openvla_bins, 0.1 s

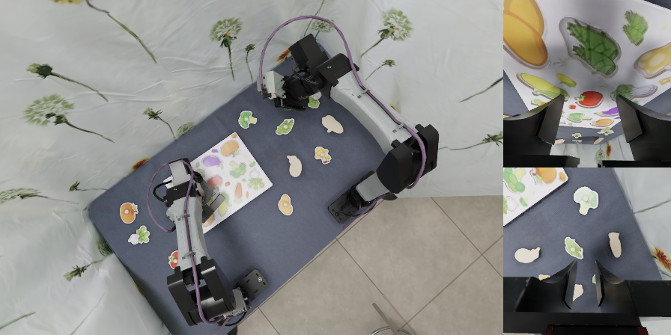R 101 -192 850, -53 13 84, -7 -99 11, 30. L -142 70 940, 0 12 99, -75 -65 8, 86. Camera 964, 0 -11 -99

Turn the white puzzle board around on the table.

128 128 128 128 128 128 89 128 128 129 128 128 128 254
